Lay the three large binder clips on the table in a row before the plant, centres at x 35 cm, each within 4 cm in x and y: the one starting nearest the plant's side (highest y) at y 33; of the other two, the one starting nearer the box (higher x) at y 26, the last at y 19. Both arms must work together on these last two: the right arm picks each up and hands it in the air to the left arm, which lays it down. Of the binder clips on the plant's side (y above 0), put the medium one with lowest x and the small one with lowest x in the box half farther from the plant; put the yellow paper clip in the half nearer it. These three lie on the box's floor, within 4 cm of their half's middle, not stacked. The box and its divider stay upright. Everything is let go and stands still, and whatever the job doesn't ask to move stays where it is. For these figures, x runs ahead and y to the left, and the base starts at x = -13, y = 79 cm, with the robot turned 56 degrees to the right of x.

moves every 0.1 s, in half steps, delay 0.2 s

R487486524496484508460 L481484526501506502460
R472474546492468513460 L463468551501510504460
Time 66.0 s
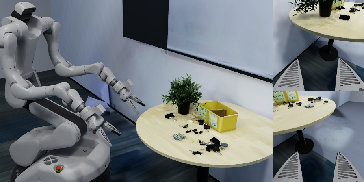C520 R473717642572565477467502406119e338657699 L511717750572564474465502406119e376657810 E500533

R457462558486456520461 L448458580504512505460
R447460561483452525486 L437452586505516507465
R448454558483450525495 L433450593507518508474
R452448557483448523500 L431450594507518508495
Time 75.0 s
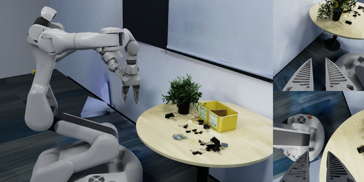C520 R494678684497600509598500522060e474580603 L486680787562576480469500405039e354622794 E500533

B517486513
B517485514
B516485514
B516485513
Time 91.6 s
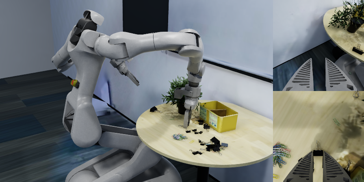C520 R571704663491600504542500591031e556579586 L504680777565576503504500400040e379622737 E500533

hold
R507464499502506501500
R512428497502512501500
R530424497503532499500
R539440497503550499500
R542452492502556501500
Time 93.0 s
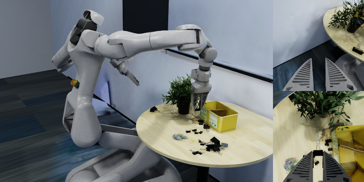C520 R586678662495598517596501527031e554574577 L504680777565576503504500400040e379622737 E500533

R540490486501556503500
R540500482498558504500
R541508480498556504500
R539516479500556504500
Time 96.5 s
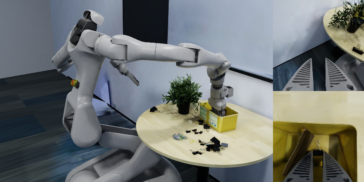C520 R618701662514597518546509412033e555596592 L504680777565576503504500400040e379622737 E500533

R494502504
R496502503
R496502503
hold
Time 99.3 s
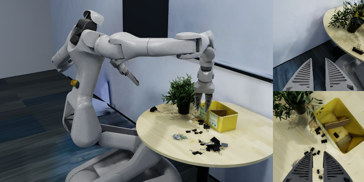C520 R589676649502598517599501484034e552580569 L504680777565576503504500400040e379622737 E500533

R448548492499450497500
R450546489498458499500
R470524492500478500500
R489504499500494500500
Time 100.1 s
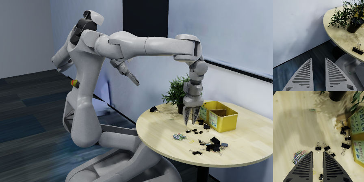C520 R573692645496599515596500527033e548581561 L504680777565576503504500400040e379622737 E500533

R504500497
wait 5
R496526503500504500500
R493552505500506500500
R488556505
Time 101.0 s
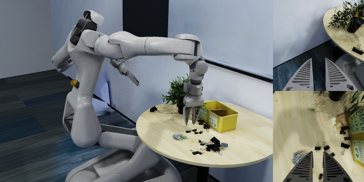C520 R574692645497599514596499527033e548581562 L504680777565576503504500400040e379622737 E500533

R488546505
R491530509
R493522510
R495514511
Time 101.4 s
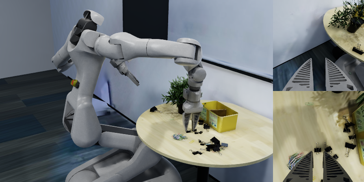C520 R573701645497599513597499525033e549585564 L504680777565576503504500400040e379622737 E500533

R495508511
R496502509504500502495
R496500507504500502495
R496500507502500501495
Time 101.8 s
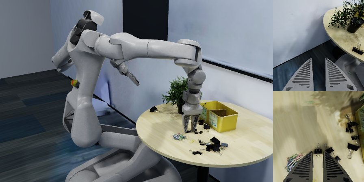C520 R573704646497599513597500525032e549586564 L504680777565576503504500400040e379622737 E500533

R495502506502500501495
R496502505502500501495
R499500502500500500495
R499500502500500500495
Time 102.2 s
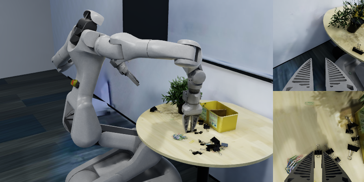C520 R573704646497599514597500525024e549587564 L504680777565576503504500400040e379622737 E500533

R499500502500500500495
R500500500500500500495
R500500500500500500508
hold
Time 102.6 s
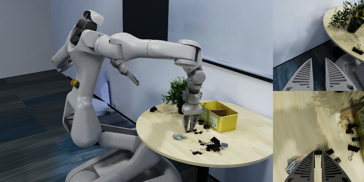C520 R573704647496599515597500525022e549587564 L504680777565576503504500400040e379622737 E500533

hold
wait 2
R506464496498496499500
R511428492496490498500
R532420498493470492500
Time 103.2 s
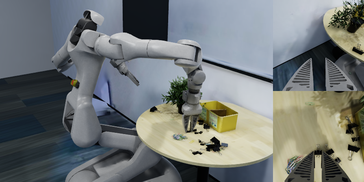C520 R572703647496599514597500525022e549586565 L504680777565576503504500400040e379622737 E500533

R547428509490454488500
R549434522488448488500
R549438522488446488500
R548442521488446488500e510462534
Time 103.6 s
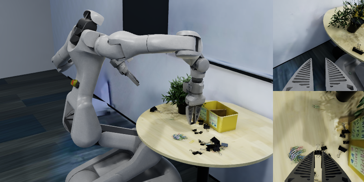C520 R578690647498600508588498547022e551577567 L504680777565576503504500400040e379622737 E500533

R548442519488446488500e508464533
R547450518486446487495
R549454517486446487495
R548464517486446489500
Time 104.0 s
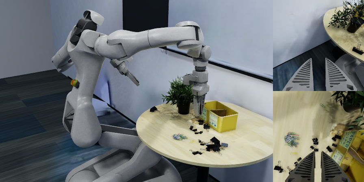C520 R587679651505600500563497577018e553569574 L504680777565576503504500400040e379622737 E500533

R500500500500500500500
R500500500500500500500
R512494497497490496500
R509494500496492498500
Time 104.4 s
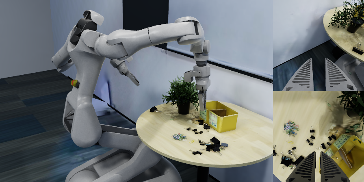C520 R592675654510599497546498589014e554566579 L504680777565576503504500400040e379622737 E500533

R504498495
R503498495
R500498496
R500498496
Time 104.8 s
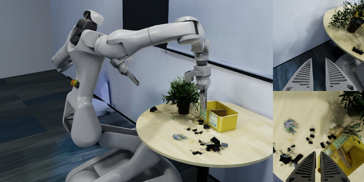C520 R593675654512599497543498590014e554566579 L504680777565576503504500400040e379622737 E500533

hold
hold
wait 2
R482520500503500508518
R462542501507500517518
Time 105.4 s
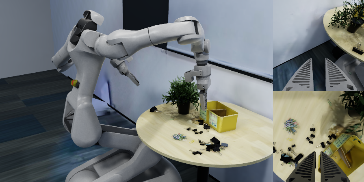C520 R593674654512599496543499590014e554566579 L504680777565576503504500400040e379622737 E500533

R442564501512500526510
R432574502513500529500
R437568502511500528500e500534491
R445558504511500523500e500528496
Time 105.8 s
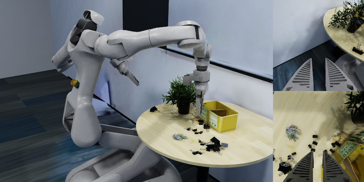C520 R584683653499600501542500591031e554571577 L504680777565576503504500400040e379622737 E500533

R473530505505500512500
R490512502
R497504501
R497502501
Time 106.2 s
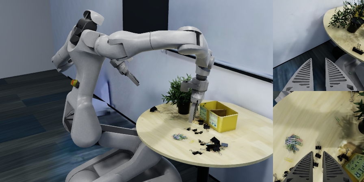C520 R576691654487599506541500591031e554575575 L504680777565576503504500400040e379622737 E500533

R497502501
hold
hold
hold
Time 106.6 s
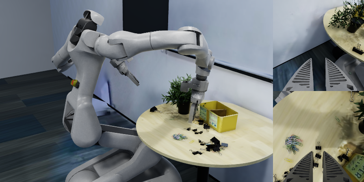C520 R576692654487599506541500591031e554576576 L504680777565576503504500400040e379622737 E500533

hold
R496526507500502500500
R491554509500506500500
R491556505
R494546499
R496532498
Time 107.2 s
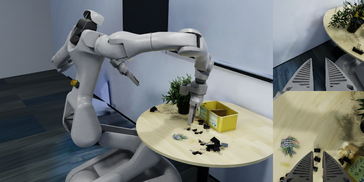C520 R575697655486599507543500590031e554578577 L504680777565576503504500400040e379622737 E500533

R499522497
R504514497
R504510495
R504506495499500497495
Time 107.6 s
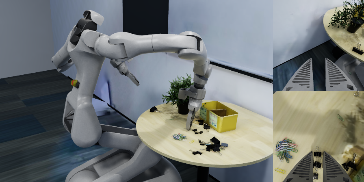C520 R573703656486599507544500590031e554581578 L504680777565576503504500400040e379622737 E500533

R506504496499500497495
R504502497500500500495
R504500497500500500495
R503500499500500500495
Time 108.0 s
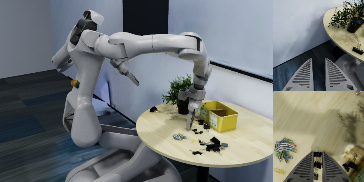C520 R573704656486599507544500590026e554581578 L504680777565576503504500400040e379622737 E500533

R501500498500500500495
R501500498500500500495
R500500500500500500495
R500500500500500500508
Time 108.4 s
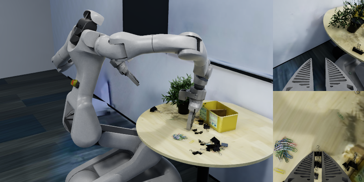C520 R574704655486599507544500590022e554581578 L504680777565576503504500400040e379622737 E500533

hold
hold
hold
R509464500499496497500
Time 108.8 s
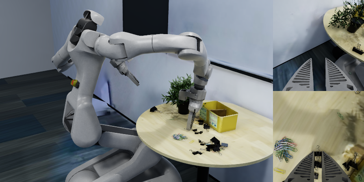C520 R574704655486599507544500590022e554581578 L504680777565576503504500400040e379622737 E500533

R521426499497492496500
R550400507494474486500
R573392515492458476500
R581398522491452473500
R581408522491450473500
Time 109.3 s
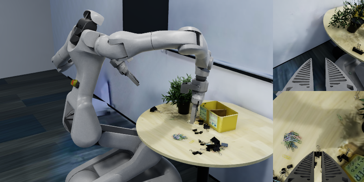C520 R580691654492600501532501595022e555575579 L504680777565576503504500400040e379622737 E500533

R583430521491450473500
R585448522489450472500e500460547
R587472522488450474500e500472549
R591486524489450472500
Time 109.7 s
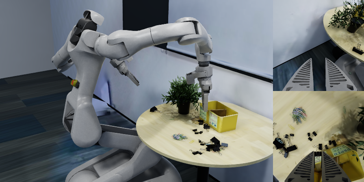C520 R596676657512599494498506600022e555567587 L504680777565576503504500400040e379622737 E500533

R577498520491456478500
R561506516491462482500
R532506507494478490500
R504506502
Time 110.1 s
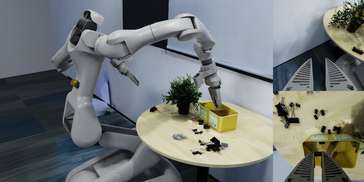C520 R614673661533594495467517593022e555564594 L504680777565576503504500400040e379622737 E500533

hold
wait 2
R512534499
R524568496
R528592493
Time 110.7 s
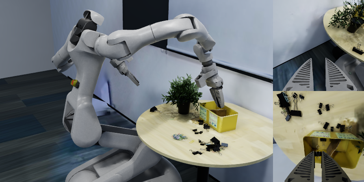C520 R617675662535593495461519590022e555566596 L504680777565576503504500400040e379622737 E500533

R529598494
R525586494
R518572495
R510546498
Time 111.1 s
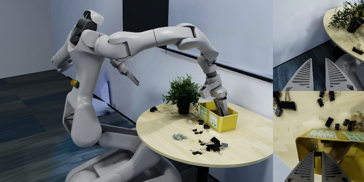C520 R624691661536593496461519590022e556576600 L504680777565576503504500400040e379622737 E500533

R504528497
R503514499
R501508498
R500504500500500500514
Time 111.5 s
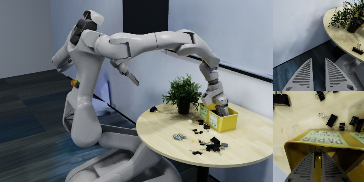C520 R626699660535593495461519590022e556583604 L504680777565576503504500400040e379622737 E500533

R500502500500500500508
hold
hold
hold
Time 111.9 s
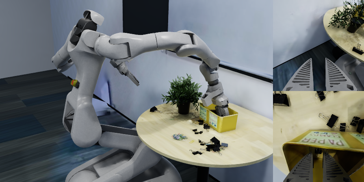C520 R626700660535594495461519590031e556583604 L504680777565576503504500400040e379622737 E500533

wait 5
R488468503
R478436505
R479410507
R477400511
